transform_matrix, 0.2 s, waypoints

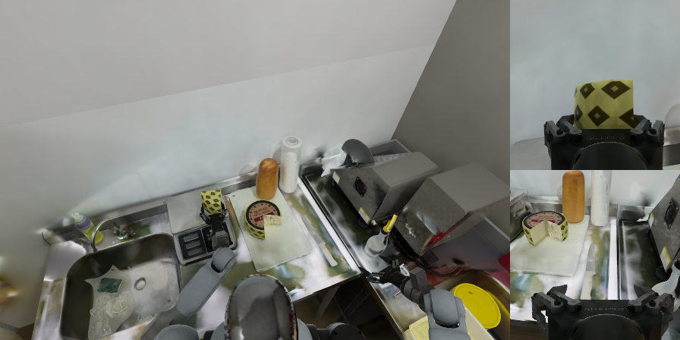R 304 -456 233, 76 31 -57, 39 -92 2, 102. L 645 207 232, 97 23 10, 25 -96 -13, 85. Camera -118 6 1243, 69 -2 -72, -5 -100 -2
right matrix: 0.524 0.389 0.758 0.304 0.236 -0.921 0.309 -0.456 0.819 0.017 -0.574 0.233; gripper: 0.102
left matrix: -0.062 0.246 0.967 0.645 -0.150 -0.960 0.235 0.207 0.987 -0.131 0.097 0.232; gripper: 0.085

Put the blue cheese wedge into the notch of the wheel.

left matrix: -0.067 0.178 0.982 0.643 -0.163 -0.973 0.165 0.202 0.984 -0.149 0.094 0.248; gripper: 0.044
